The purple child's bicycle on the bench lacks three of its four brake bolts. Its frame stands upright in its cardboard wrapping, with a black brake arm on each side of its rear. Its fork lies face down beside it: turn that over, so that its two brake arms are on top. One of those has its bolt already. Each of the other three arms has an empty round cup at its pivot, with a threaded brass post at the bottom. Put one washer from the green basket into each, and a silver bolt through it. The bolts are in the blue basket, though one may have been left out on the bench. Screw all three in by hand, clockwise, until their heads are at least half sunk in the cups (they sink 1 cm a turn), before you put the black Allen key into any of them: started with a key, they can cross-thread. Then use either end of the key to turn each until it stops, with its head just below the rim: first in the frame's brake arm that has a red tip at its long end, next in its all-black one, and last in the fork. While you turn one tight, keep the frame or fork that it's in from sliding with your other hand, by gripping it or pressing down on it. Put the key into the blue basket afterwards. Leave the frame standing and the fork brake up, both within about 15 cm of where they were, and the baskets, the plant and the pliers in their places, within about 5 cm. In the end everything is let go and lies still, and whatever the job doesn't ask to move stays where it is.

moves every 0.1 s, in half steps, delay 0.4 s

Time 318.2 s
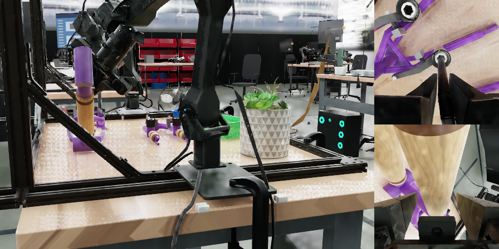C510 R430528510434573519429432516053 L427531569509594468535527590011

R515432492 L499414506
R500458498 L498442500494462515490
R500486500 L498480500492426529490
L498498500491406538490
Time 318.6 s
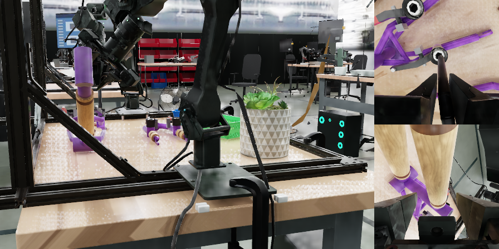C510 R437521508434573518429432516053 L427526571509595469527527592011

L500496500491406536490
L500496498491406536490
L498496498489406538490
L498494500489406538490
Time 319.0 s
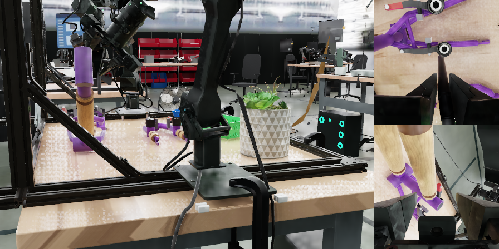C510 R438513508434573519429432516053 L427517571509595469492532594011

L500496500491408536490
L500494500491406536490
L500494500491406538490
L498496500493442523490
